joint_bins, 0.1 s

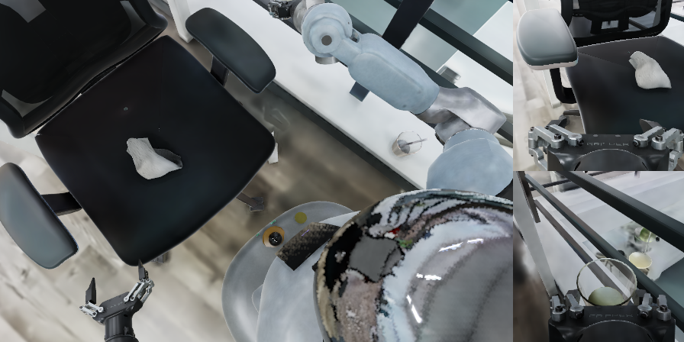R joints -46 49 18 110 83 -41 66, 578 -394 580, 70 -30 -65, -38 -92 0, 70. L joints 108 -78 -72 -136 -16 33 42, 300 320 568, 78 -24 -58, -29 -96 0, 104. Camera 138 57 1385, 16 -13 -98, -63 -78 0

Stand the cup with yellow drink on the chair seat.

143 122 117 131 144 129 140 167 128 128 128 128 128 128 128 255
